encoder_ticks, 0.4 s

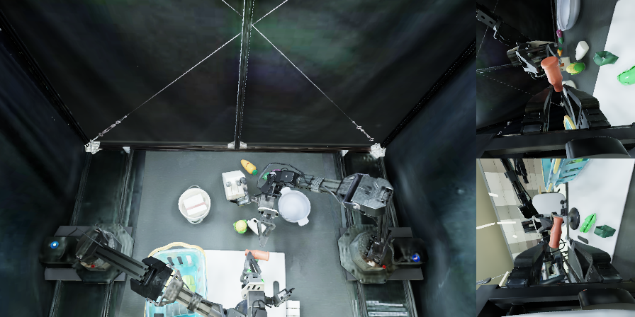R joints -33 23 17 69 93 -42, 5 -77 159, -94 25 -24, 23 -7 -97, 47. L joints -26 54 -40 69 110 -17, -34 -34 151, 97 -1 -23, -23 8 -97, 19. Camera -217 43 1210, 45 -4 -89, 0 -100 4
1677,2305,2240,2834,3112,1565,47,1753,2666,1591,2830,3305,1849,19

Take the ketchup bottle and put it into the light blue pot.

1707,2283,2267,2853,3088,1566,48,1752,2666,1591,2830,3305,1848,8
